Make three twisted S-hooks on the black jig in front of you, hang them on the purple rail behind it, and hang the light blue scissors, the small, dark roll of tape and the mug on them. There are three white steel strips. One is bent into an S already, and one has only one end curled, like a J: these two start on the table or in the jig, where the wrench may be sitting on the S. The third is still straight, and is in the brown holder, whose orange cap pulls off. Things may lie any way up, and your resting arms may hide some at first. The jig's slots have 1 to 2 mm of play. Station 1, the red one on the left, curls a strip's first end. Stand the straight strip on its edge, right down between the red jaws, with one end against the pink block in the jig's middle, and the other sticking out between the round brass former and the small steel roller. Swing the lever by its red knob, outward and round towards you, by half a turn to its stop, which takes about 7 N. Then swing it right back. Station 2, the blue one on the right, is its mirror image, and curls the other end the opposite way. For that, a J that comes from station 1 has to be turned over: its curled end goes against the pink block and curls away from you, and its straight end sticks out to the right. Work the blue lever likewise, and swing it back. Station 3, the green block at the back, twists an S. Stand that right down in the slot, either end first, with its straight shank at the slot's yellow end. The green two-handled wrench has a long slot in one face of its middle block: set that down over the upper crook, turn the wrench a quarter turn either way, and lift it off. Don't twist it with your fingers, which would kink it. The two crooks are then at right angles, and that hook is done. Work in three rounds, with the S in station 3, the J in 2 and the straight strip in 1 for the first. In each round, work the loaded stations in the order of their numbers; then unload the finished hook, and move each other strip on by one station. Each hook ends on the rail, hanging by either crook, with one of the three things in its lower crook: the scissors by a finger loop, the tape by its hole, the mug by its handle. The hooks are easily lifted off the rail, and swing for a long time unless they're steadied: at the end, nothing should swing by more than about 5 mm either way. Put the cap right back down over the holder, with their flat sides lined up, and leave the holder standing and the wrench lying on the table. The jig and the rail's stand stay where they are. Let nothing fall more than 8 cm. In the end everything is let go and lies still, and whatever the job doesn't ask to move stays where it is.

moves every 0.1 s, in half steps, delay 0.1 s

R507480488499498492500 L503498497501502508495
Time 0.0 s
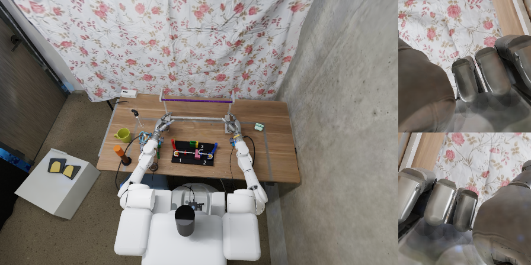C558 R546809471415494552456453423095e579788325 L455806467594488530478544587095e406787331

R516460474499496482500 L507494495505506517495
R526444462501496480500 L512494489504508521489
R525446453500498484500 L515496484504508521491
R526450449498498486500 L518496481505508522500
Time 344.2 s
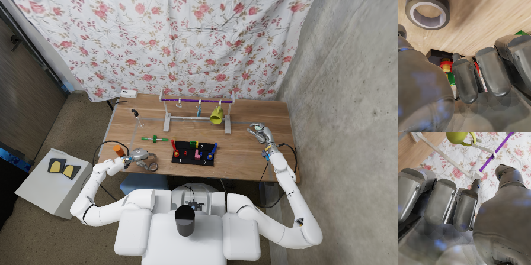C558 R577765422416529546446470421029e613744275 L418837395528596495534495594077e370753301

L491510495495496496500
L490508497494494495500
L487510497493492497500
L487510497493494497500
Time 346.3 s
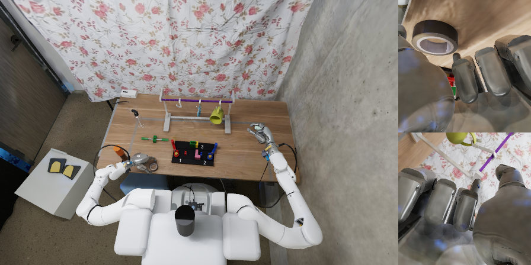C558 R577765422416529546446470421029e613744275 L418848393533594491528500596077e373760302

L503506503498500499460
L500502503498500499460
L499500502500500500460
L500500500500500500460
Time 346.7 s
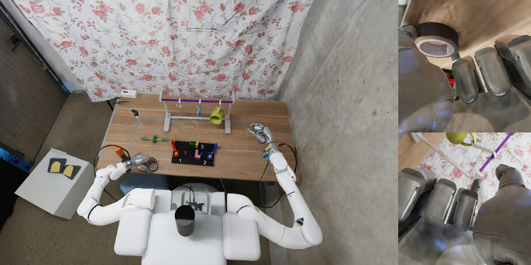C558 R577765422416529546446470421029e613744275 L418849393533594490528500596057e374761302

L500500500500500500460
L500500500500500500460
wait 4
L500484500
L500468500
L506438502
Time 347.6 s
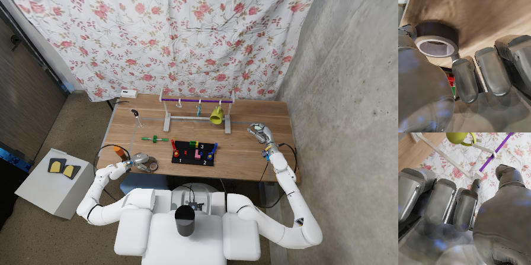C558 R577765422416529546446470421029e613744275 L418847393534594491527500596057e373760302

L510418503498500499490
L525404520496496492490
L535406536493494487490
L540410555493492484490
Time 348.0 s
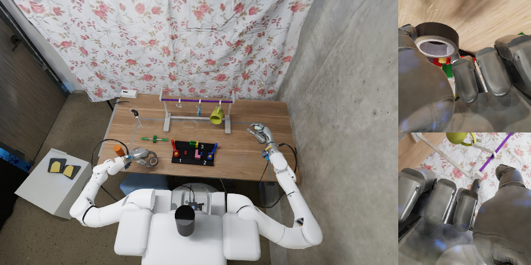C558 R577765422416529546446470421029e613744275 L422830397539592490524501597057e370753300

L538414567491492482490
L537418581492490481490
L538422590492490481490e509524549
L539428595490488477490e517538552
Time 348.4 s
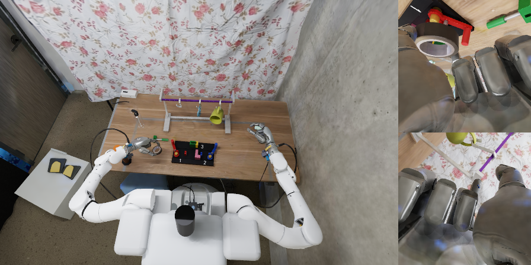C558 R577765422416529546446470421029e613744275 L429814411552584486517506598057e369751307

L541420605493486474490
L530436594495488478490
L525448577495492481490
L523458570494492482490
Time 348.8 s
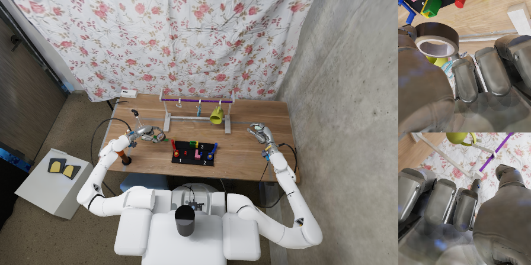C558 R577765422416529546446470421029e613744275 L436802428566573485510511599057e372757317

L517466552497494487490
L517468552497492485490
L518470561494490482490
L522466569492490481490
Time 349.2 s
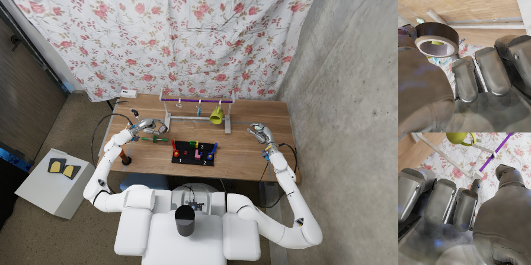C558 R577765422416529546446470421029e613744275 L439796439575565487505515599057e376761324

L517470549496494486490
L515472551495492483490
L517474562492488478490
L520476565490488477490
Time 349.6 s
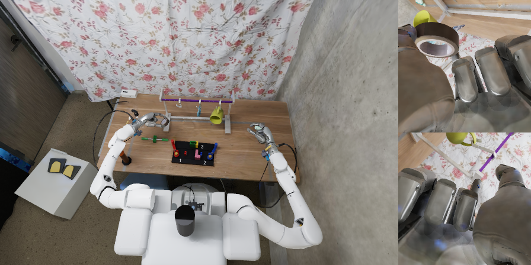C558 R577765422416529546446470421029e613744275 L442792450583555489500520598057e381765331

L520474568490488474490
L519476572489486473490
L514482553491490480490
L514486550490488477490
